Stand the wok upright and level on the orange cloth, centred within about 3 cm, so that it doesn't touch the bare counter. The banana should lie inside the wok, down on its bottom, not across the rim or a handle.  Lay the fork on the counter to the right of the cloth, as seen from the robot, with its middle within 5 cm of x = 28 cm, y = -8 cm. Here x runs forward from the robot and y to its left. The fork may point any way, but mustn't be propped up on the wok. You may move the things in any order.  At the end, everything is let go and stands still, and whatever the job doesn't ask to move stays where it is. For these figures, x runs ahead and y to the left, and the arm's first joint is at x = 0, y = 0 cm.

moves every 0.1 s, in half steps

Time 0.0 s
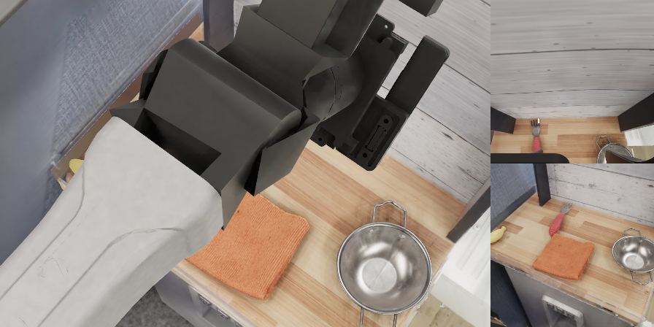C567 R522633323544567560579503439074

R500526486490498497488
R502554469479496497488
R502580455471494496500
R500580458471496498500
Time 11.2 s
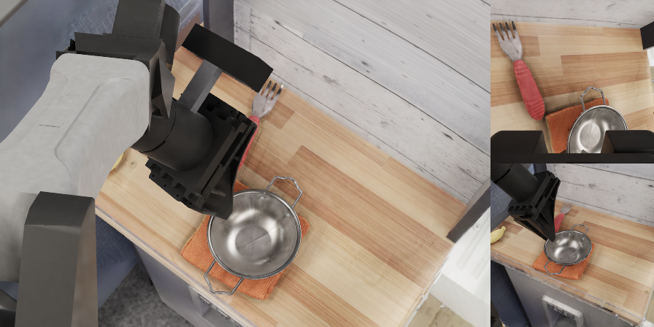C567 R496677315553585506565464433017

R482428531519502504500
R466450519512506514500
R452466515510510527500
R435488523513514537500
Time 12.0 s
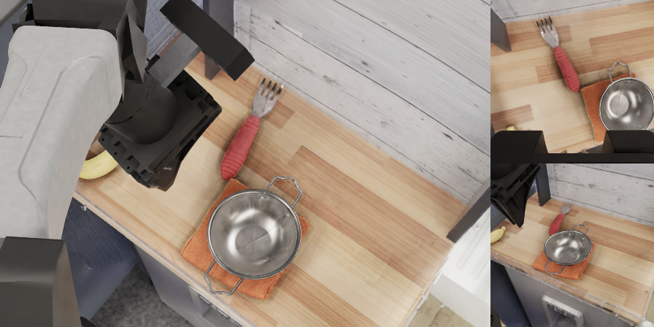C567 R479670319530595511563489423017

R429512526511514533523
R433512527510514531523
R433512529510512529511
R452512519505510522500
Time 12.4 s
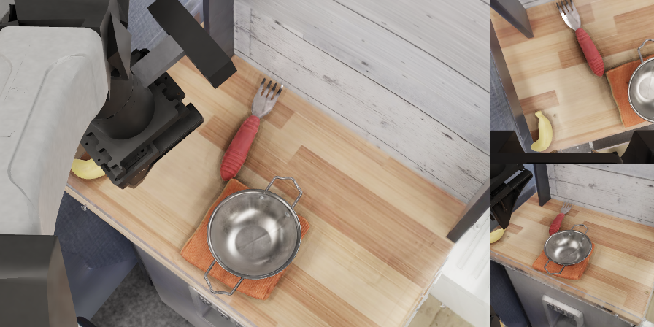C567 R470671323518597516560503420040

R460514516503508520500
R463514513502508518500
R463516513502508516500
R467516509500506514500
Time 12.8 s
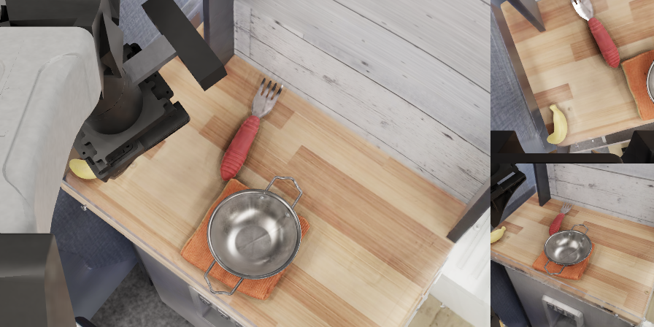C567 R465671325511597520556510418040

R470518504498506512500
R474520502498504512500
R476520501497504510500
R476522499495504511500
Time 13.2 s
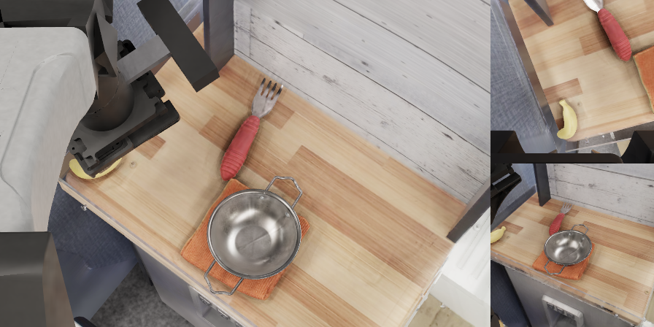C567 R462670327507597522554515417040

R479522497495504509500
R485522496495502507500
R491522493493502505500
R495522493492502503500
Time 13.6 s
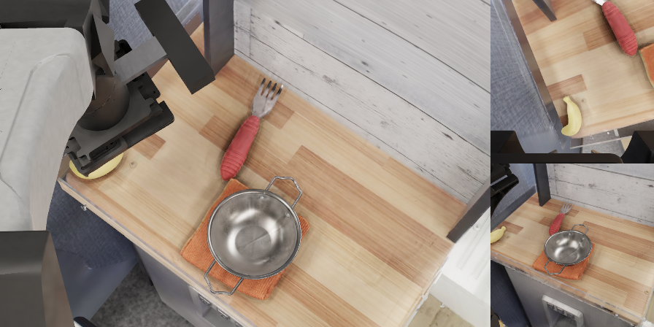C567 R461670327505597523553517417040

R495522493492502501500
R497522492492500501500
R497520494494500501500
R497514496
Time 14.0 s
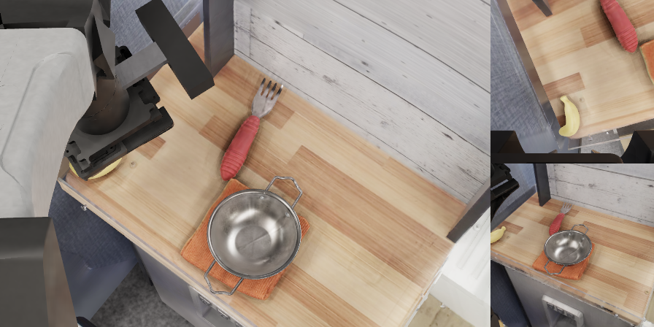C567 R460673327504598520552515416040

R500506498
hold
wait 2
R506524497500502500505
R510542497500502500505
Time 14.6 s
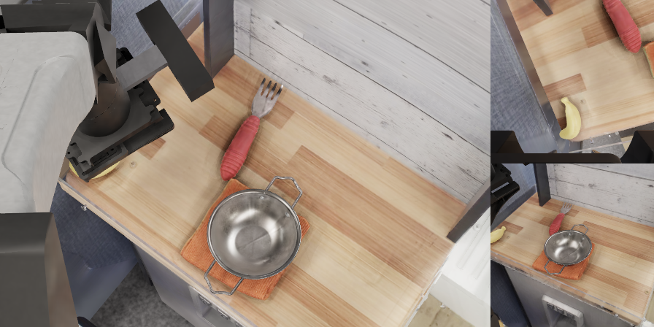C567 R460675327504598521552516416043

R513546490
R512538496
R511528507
R512524511
